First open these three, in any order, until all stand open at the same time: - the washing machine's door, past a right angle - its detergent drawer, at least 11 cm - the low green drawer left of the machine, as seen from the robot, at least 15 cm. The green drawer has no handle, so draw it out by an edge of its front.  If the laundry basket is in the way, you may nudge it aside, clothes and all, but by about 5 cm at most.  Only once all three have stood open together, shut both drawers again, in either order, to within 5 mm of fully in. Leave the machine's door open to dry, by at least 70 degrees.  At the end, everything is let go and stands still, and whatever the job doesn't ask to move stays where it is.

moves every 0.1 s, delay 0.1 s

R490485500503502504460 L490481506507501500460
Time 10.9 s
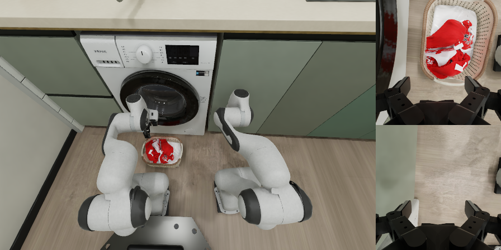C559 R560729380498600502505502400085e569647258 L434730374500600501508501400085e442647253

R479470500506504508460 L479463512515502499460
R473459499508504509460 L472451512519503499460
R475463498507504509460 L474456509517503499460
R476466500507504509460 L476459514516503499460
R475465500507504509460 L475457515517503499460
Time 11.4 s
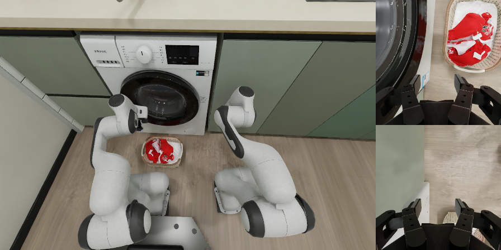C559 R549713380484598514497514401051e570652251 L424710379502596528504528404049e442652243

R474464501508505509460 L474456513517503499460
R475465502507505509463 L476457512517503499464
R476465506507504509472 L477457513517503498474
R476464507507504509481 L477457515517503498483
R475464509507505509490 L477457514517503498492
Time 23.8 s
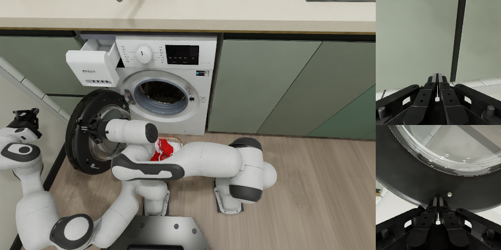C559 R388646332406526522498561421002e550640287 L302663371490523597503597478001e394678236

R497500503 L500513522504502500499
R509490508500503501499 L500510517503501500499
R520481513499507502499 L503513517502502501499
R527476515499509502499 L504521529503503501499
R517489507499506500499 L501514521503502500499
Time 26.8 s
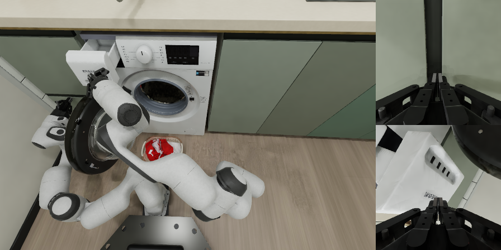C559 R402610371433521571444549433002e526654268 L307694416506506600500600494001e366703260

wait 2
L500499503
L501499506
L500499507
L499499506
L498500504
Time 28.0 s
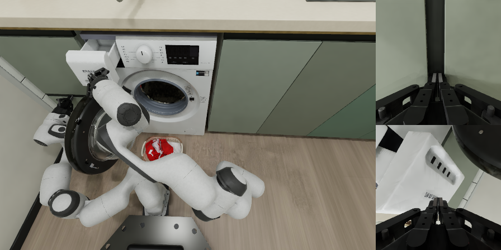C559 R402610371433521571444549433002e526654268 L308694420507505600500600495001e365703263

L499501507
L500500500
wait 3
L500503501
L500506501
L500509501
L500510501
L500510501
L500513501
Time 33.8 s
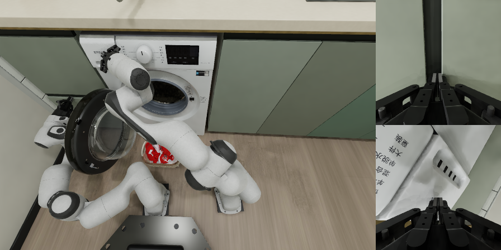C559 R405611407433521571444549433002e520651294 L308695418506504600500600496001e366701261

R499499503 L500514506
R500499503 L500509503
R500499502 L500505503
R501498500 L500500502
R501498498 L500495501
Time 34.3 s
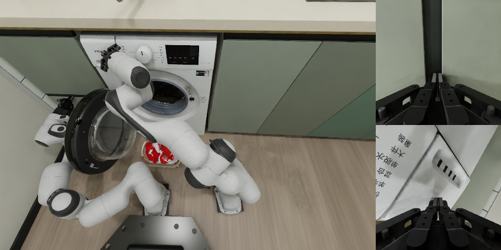C559 R405611408433521571444549433002e520651294 L308695420506505600500600495001e366700263

R504495492 L500495500
R506493487 L499497499
R506495488
R505497492 L499501496
R504499495 L500499495
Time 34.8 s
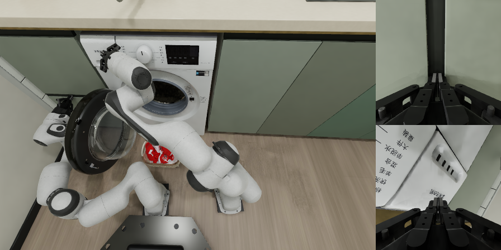C559 R406608404433521571444549433002e522650292 L308694420506506600500600494001e366698263

R503498493 L500499494
R503498493 L501499495
R504498494 L500500496
R504498494 L500499495
R503498494 L500499495
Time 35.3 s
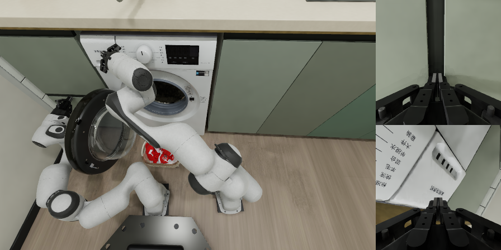C559 R408606401433521571444549433002e524649289 L307693417506506600500600494001e367698261

R502499497 L501499497
hold
hold
hold
hold
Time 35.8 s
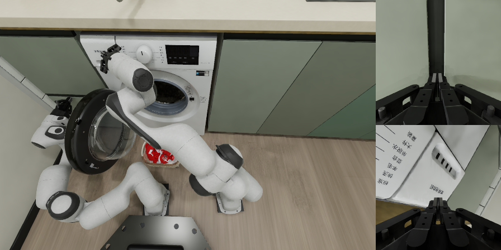C559 R409606400433521571444549433002e525649288 L307693416506506600500600494001e367698259

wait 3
R504496492500499500540 L499493492500500500540
R508492484500500500540 L499487484500500500540
R510490478500500500540 L499483478500500500540
R509493482500500500540 L501487480499500500540
R508495487500500500540 L501490486500500500540
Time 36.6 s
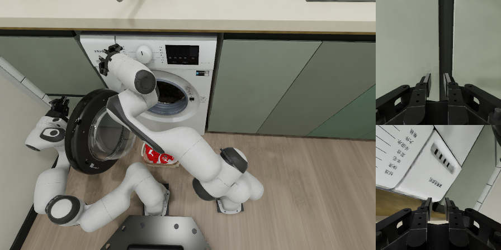C559 R412603394432521570445549432026e528648284 L307688410506505600499600495026e369697256

R507496491500501500540 L501493491500500500540
R505496492500501499540 L500495492499500500540
R503497492500500500539 L501496493499500499537
R503497493499500500530 L501496493499500499528
R504497494500500500522 L501496494500500500520
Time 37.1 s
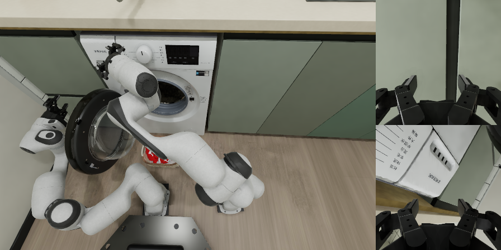C559 R415600389432521571445549432072e530647280 L307683405506505600500600495074e372695252

R503497494500500500513 L500497494500500500511
R503497494500500500505 L500496494
R503498495 L501497495
R502499497 L501499497
hold
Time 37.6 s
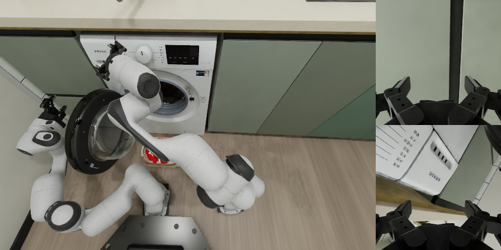C559 R416599387432521570445549432085e531647278 L306682403506504600499600496085e373695251

hold
hold
hold
hold
hold
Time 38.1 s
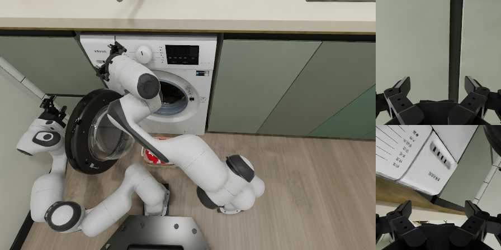C559 R416599387432521571445549432085e531647278 L307682402507505600500600495085e373694250

hold
hold
hold
hold
hold
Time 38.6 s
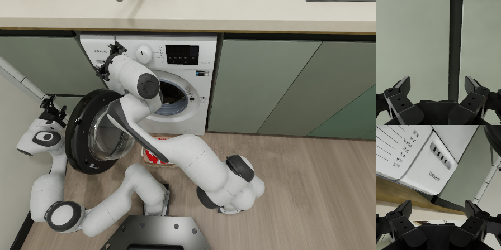C559 R416599387432521571445549432085e531647278 L307682402506505600500600495085e373694250

hold
hold
hold
hold
hold
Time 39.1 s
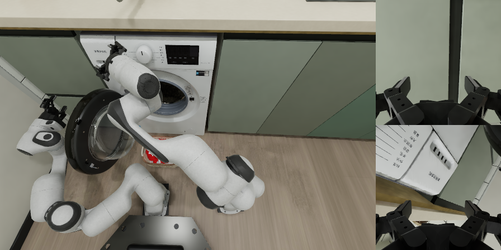C559 R416599387432521571445549432085e531647278 L307682402506505600500600495085e373694250

hold
hold
hold
hold
hold
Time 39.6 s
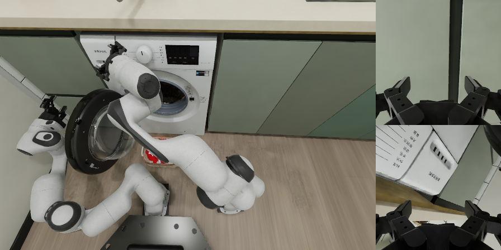C559 R416599387432521571445549432085e531647278 L307682402506505600500600495085e373694250

done
